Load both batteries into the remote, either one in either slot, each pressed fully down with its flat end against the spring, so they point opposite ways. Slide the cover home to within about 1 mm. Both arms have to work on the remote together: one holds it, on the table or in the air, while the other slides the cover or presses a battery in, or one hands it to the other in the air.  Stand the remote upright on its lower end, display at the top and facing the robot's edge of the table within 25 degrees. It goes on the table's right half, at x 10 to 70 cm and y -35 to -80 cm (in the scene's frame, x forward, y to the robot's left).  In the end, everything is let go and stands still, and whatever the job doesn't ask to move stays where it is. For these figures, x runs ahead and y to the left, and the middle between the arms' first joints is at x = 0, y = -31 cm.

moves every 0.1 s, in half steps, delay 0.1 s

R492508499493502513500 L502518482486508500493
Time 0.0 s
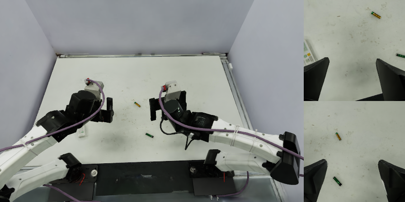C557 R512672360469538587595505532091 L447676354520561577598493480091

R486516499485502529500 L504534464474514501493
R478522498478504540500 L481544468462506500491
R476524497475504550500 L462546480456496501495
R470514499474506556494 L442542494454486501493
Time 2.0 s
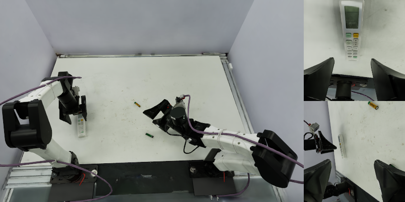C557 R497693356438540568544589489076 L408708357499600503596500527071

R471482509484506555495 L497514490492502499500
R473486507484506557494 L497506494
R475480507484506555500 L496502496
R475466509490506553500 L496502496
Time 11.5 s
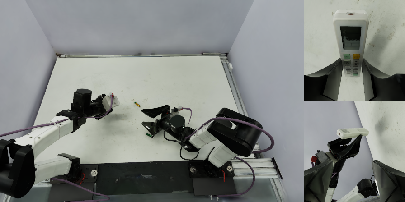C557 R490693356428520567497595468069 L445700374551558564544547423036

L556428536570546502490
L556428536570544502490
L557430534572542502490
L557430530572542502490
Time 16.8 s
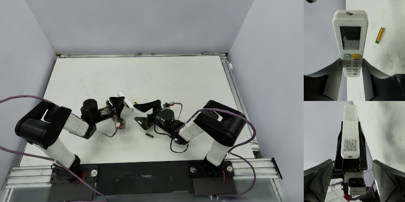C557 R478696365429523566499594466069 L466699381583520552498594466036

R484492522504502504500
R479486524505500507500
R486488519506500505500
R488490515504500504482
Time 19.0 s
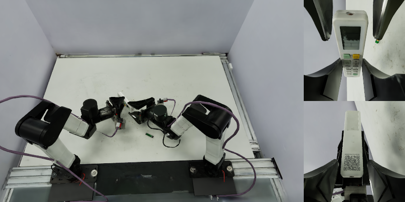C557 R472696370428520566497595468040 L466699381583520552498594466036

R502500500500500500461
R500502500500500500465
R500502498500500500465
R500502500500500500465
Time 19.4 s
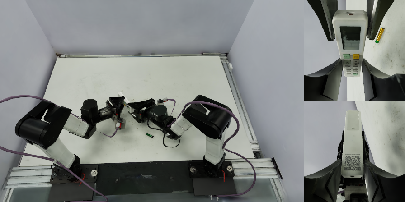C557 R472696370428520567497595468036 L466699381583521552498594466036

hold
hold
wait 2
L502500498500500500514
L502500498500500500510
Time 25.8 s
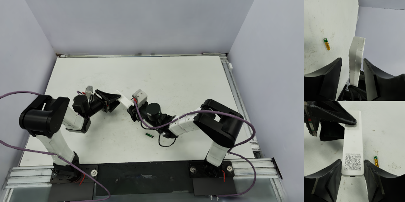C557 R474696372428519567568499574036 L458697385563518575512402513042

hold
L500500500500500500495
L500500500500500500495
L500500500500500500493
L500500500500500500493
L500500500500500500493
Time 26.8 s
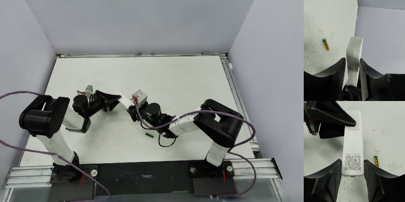C557 R474696372428519566568499574036 L459697385563517575512401512025

L498504500498500500493
L498504498498500500493
L498504498498498500495
L498504500498498500495
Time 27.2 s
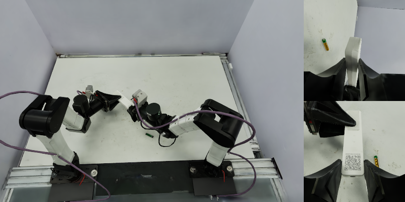C557 R474696372428519566568499574036 L459697385563517575512401512023

L498504500498498500506
L498504498
L498504498
L500504498
L500504498
L498504498
L498504498
L498504498
L498504498
L498504498
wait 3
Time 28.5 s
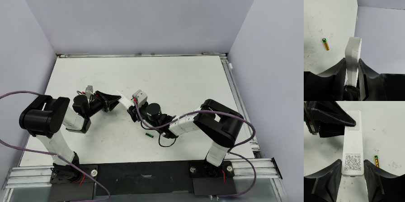C557 R474696372428519566567499574036 L458697385563517576511401513023

L491500509500494502500
L480498518502488502500
L471498525502482502500
L464496534504478502500
L457494542506472505500
L448492549506466505500
L442494552506468505500
L438494556506468505500
L431494559506468505500
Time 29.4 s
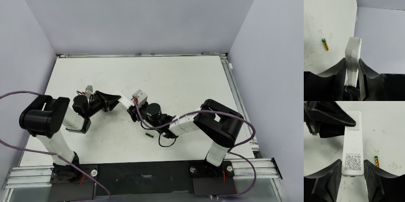C557 R474696372428519566567500574036 L458696385563516576511401512023

L427494563506468505500
L422496566503468506500
R502504502 L418496572503468506500
R502506502 L422496568503468506500
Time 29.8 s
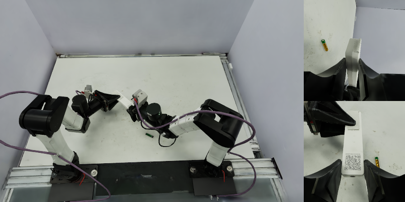C557 R474695372427517566567500574037 L457695386564515575510401511022

R504508500 L427502565501466506500
R504512500497502494490 L440506554499472508500
R504512500497502494490 L451510545497476506500
R504512500497502494490 L460512538497482506500
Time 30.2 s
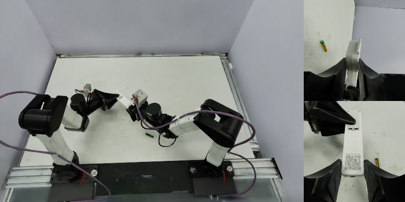C557 R473695372427517566567500574037 L456695386565515575510401511022

R504512500497502494490 L462510536497482506500
R504510500 L466510533497484506500
R504508502 L471508529497488506500
R504508502 L475510525497490506500
R504508502 L480510522498492504500
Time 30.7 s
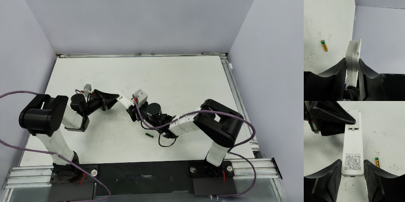C557 R474695372427517566567501574037 L456696386565515575510401511022

R504508502 L484508518498496504500
R504508502 L486508515498498504500
R504504502 L486504515
R504504502 L486504515
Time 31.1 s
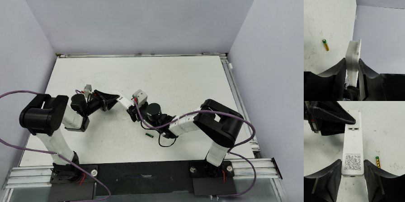C557 R474696372427518566567501574037 L456697386565516574510401513022

R504502504 L486502517
R504502502 L486500517
R504502502 L486500517
L486500517
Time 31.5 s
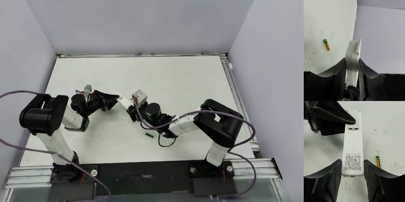C557 R473696372427519566567501574037 L456697386565517574510401514022

L486498515
L489500513
L487500513502494504500
L487500513502494504500
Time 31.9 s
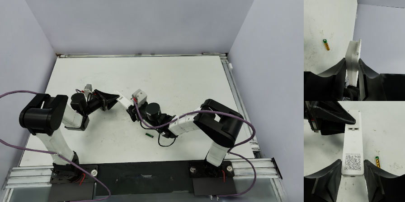C557 R473696372427519566567501574037 L456697386566517573510401514022

L489500511502494502500
L487500513502494502500
L487498513502492502500
L487498511502492502500
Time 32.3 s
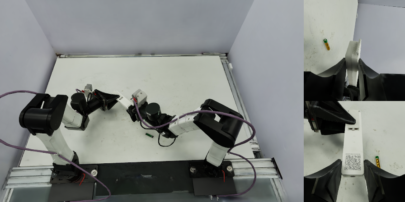C557 R474696372427519566567501574037 L456697386567517572511402514022

L482498516502492502500
L478500520502492502500
L478500520504492502500
L475500523504492502500
L471500529504490502500
L471498529504488502500
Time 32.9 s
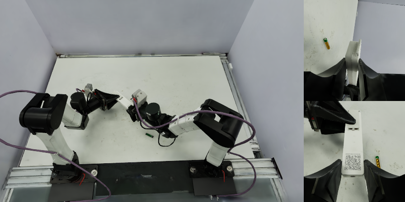C557 R473696372427520566567500574037 L456697386569517570510402514022

L471498529504486504500
L471500527504484504500
R504502498 L471500527504482504500
L471500527504482504500
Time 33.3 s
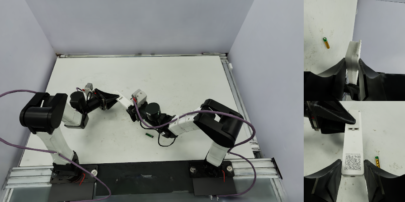C557 R473696372427519566567500574037 L456697387570517569510401513022

L471500527504482504500
L471500527504482504500
L471500527504482504500
L471500527504482504500
L466500533504482504500
L462500536504482504500
L462500536504482504500
R504502498 L458500540504482504500
R504504498 L453502543502480504500
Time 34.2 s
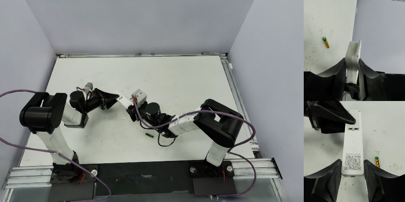C557 R473695372427519566567500574037 L456697387572516568510401513022

R504504498 L453502543502478504500
R504506496 L455504543502476504500
R504506496 L455506541501474506500
R504506496 L455506541501472506500
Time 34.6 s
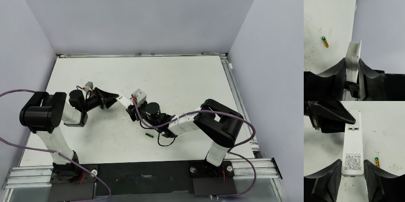C557 R473695372427519566567500574037 L456696387574516566510401513022

R506506497 L455504541503472506500
R506506497 L455504541503472506500
R506506499 L455504541503472506500
R506506497 L455504541503472506500
R504506496 L455504541503472506500
R504506496 L467502529502482502533
R504506496 L480500514500492500533
R504502496 L500496498500502498526
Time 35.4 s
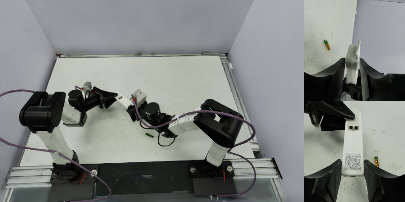C557 R474696373429521567568498573037 L449697391566517573510402514053

R499498494499498506490 L541490472500518498500
R496494496501498506490 L544490467500518498500
R494490495501498508490 L535490470500514498500
R492486499501498508490 L513506455488504501500
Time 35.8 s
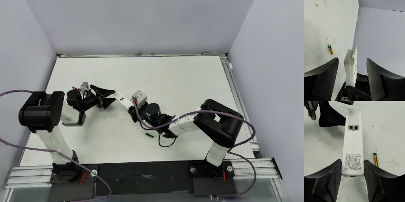C557 R475698372429522567568498573037 L451698391567519572510402517055

R494488499501498508490 L497522437477498504500
R494492499 L488540420465494510500
R494494497 L485550418458494514500
R496500498 L486552426456496519500
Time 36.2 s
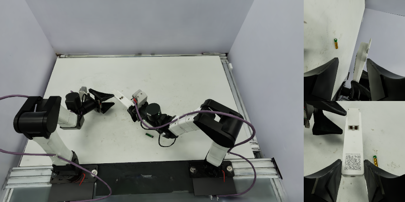C557 R474696372428519567568499573037 L448702384561530573512405529055

R498502498 L487554430453498523500
R500534498496498498490 L496542445457502530500
R500564496496498496490 L502526462462506534500
R500568496496498496490 L508510479473510527500
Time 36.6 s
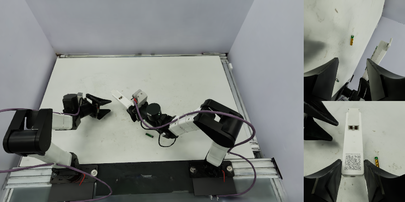C557 R474696372427517566567500574037 L443706379552552568522415548055

R500590496495498491490 L512502485475512527495
R500586498497498494490 L516508482473512529495
R496562500 L518506480477512524500
R498558500 L518500484475512525500
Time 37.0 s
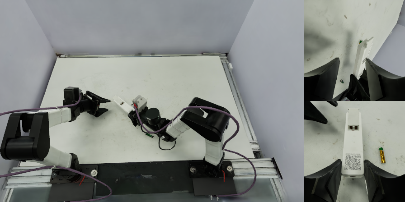C557 R474710371427523565566499575037 L442706381544566561535425556051

R498544500 L516500486471512529500
R498536504 L517498490466512533500
R500538502 L517504490464512536500
R502536502 L514516479456510537495
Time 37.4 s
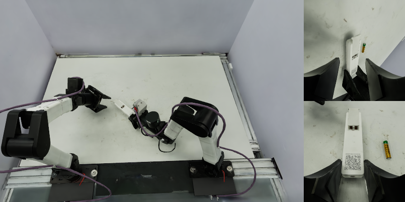C557 R474716371427523565566500575037 L442703384534578553546437562051

R502534502 L511522475452508537495
R502526500 L509518475452506537494
R502522500 L509516473452506537500
R502516500 L509514471452506539500
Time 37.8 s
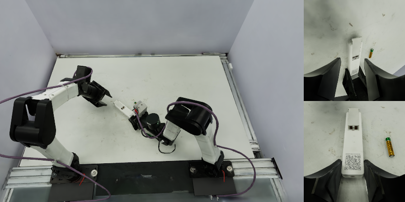C557 R474718371427521565566500575037 L441704386519591536556460572044

R504518500 L509512469450506539500
R504520498497500494490 L509510471452506539500
R504520498497500494490 L507508473452504539500
R504520498497500494490 L517510488465504528500
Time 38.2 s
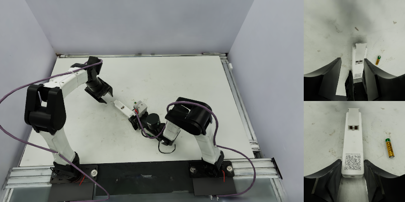C557 R474718371427520565566500575037 L441705389501598518563485576044

R504518498 L524512501478502518500
R502514498 L530512505487502511500
R502514498 L533508510493500505500
R502514498 L535504512
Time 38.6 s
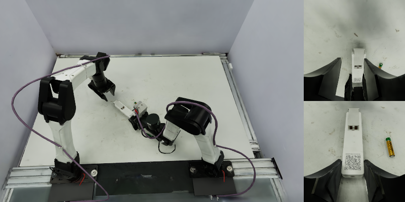C557 R474718371427521565566500575037 L442707393493599512565495575044

R502514498 L534504504498500500500
R502514498 L531510493496500500500
R502512498 L530516485492500499500
R504512500 L530520483490500501500
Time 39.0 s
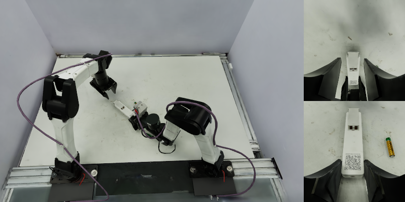C557 R474718371427521565566500575037 L443707396492599513566495575044

R502512500 L530524483490502501500
R502512498 L530522483490502501500
R502512498 L530518483492500499500
R502510498 L530512483494500499500
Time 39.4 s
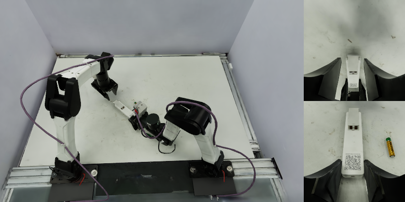C557 R473718371427521565566500575037 L444711396491599510566498575044

R504510498 L530508483
R502510498 L528504483
R504508498 L528504483
R504508498 L526504483
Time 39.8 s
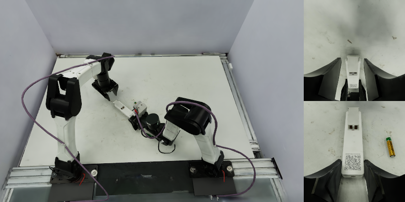C557 R473718371427521565566500575037 L444711396491599510566499575044

R502508498 L526504483
R502508496 L524504484
R502508496 L515504488
R504508498 L505504490
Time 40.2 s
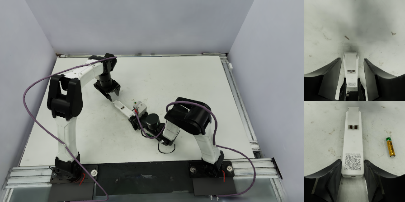C557 R473718371427521565566500575037 L447711395491599509566499575044

R504508498 L499502494
R504508498 L499504494
R502508496 L498502496
R502508496 L500502496
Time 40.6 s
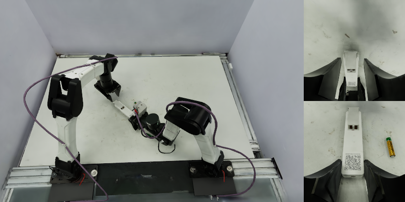C557 R473718371427521565566500575037 L447711394491599508566499575044

R502508496 L500502498
R504508498
R504508498
R504508498
R502508496
R504508498
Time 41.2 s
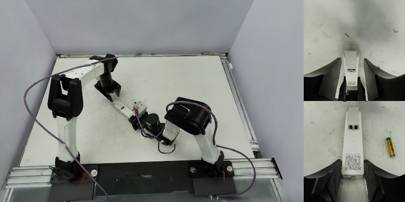C557 R473718371427521565566500575037 L448712394492599508566500575044

R502502498500500498490 L496510498
R500498500 L494518497
L492518499
L496518504
L499516512
L499518512
